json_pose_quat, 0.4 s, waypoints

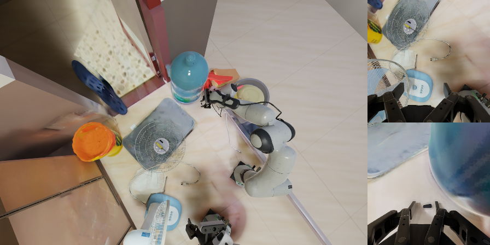R 612 -535 16, 39 35 -85, 66 -75 0, 47. L 241 143 387, 32 1 -95, -81 -51 -28, 87. Camera 528 -131 1191, 10 -14 -99, -81 -59 0
{"right": {"position": [0.612, -0.535, 0.016], "rotation": [0.096, -0.899, -0.342, -0.255], "gripper": 0.047}, "left": {"position": [0.241, 0.143, 0.387], "rotation": [0.086, -0.858, 0.487, -0.140], "gripper": 0.087}}

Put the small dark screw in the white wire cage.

{"right": {"position": [0.611, -0.535, 0.018], "rotation": [0.099, -0.899, -0.341, -0.256], "gripper": 0.007}}
